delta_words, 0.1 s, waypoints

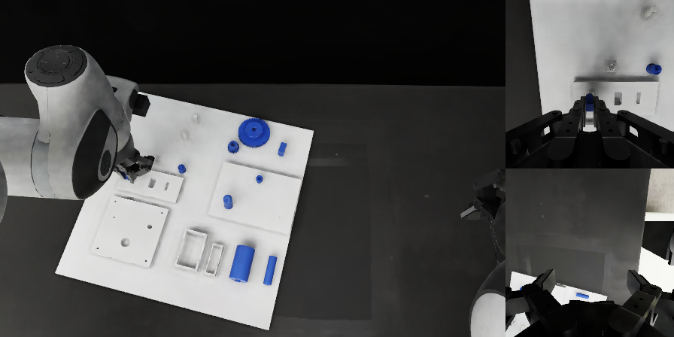R 249 506 103, 0 100 3, 1 3 -100, 85. L -227 773 311, 0 100 0, 97 0 -25, 8. Camera 822, 0 93 38, 100 0 0

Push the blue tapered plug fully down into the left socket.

L right 2 near 1 tipaway 0 close 8
